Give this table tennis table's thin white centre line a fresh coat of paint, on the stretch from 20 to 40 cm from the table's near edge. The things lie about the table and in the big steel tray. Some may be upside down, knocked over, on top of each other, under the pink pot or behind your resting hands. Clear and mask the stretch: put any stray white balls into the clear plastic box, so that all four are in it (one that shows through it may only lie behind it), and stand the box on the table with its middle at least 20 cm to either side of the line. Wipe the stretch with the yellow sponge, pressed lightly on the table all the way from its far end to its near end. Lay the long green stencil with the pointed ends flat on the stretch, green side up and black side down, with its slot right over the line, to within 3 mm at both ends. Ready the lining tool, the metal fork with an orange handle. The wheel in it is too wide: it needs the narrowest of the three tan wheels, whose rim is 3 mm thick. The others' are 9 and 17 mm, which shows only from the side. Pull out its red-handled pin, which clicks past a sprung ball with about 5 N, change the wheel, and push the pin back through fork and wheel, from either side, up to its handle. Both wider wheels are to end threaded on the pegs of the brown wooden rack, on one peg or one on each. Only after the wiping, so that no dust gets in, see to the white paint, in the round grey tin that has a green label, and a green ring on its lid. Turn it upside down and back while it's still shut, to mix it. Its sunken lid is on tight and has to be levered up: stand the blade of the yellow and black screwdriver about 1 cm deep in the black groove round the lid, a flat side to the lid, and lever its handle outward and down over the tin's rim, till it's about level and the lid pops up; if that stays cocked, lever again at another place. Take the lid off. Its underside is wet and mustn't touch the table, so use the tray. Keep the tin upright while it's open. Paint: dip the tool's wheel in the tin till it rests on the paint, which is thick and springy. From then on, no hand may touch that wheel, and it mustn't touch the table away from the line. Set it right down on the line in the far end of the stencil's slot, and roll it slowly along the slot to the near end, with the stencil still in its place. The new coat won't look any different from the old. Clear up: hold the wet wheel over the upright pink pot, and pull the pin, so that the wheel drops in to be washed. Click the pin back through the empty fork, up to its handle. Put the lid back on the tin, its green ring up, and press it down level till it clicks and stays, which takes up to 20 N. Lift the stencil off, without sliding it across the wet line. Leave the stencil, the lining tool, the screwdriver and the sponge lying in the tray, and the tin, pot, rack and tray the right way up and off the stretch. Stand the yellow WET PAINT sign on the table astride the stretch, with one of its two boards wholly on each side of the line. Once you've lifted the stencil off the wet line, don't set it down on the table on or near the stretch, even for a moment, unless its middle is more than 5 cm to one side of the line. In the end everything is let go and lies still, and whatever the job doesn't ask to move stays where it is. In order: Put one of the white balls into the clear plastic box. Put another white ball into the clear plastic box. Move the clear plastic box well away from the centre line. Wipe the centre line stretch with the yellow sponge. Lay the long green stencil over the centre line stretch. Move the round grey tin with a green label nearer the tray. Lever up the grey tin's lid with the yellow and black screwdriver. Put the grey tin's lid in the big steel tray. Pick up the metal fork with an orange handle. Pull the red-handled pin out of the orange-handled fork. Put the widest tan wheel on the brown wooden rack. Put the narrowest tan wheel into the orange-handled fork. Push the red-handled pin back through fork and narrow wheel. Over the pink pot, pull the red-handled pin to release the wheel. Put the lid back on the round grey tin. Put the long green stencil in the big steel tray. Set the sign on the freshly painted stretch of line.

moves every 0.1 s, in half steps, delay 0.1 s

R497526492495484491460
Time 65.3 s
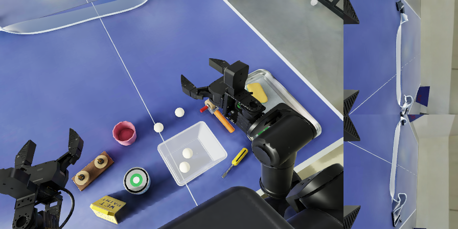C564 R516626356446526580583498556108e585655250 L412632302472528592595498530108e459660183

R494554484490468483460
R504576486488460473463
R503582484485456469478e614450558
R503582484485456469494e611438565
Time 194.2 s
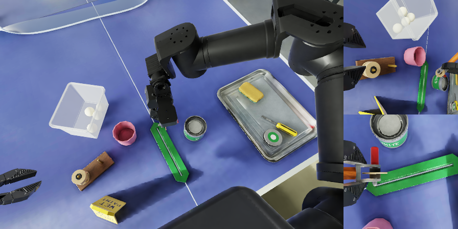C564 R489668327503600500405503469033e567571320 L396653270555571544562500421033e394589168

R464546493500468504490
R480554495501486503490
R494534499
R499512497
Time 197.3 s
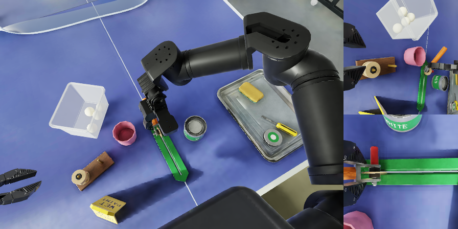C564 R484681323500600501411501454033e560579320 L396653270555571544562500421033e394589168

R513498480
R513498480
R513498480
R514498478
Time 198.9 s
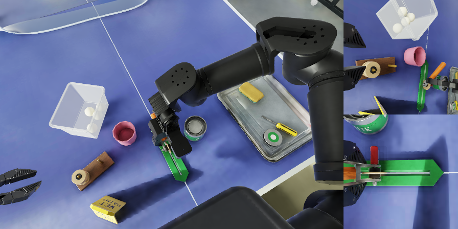C564 R493681307501600501411501454033e570579321 L396653270555571544562500421033e394589168

R508498486
R507500490
R504500495
hold
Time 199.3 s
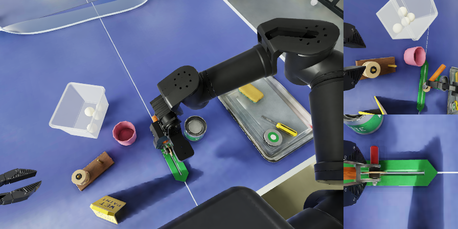C564 R494681305501600501411501454033e571579321 L396653270555571544562500421033e394589168

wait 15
R500504500
hold
R504504491
R506502481
R511502474
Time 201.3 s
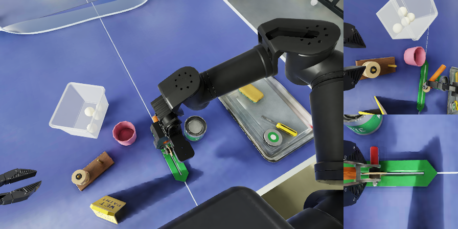C564 R495681304500600501411501454033e572579321 L396653270555571544562500421033e394589168

R513502475
R513502475
R513502475
R513502475
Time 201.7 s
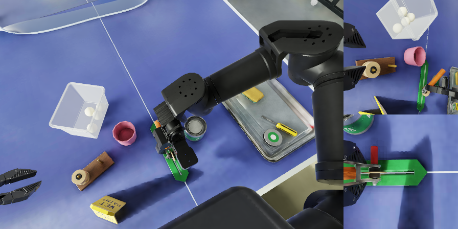C564 R497681299500600501411501454033e573579321 L396653270555571544562500421033e394589168

R513502475
R513502475
R513502475
R513502475
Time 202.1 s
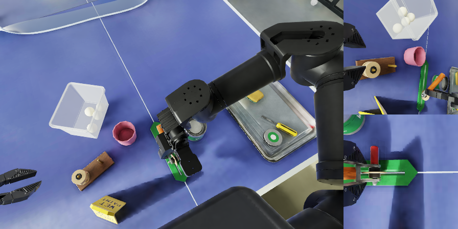C564 R499681295500600501411501454033e575579321 L396653270555571544562500421033e394589168

R514502473
R513502475
R510504478
R507504484
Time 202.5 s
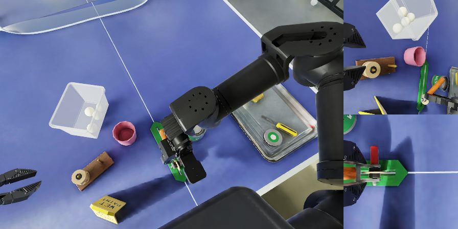C564 R502681290500600501411501454033e576579320 L396653270555571544562500421033e394589168

R509504484
R510502483
R510502483
R508502488e507512499
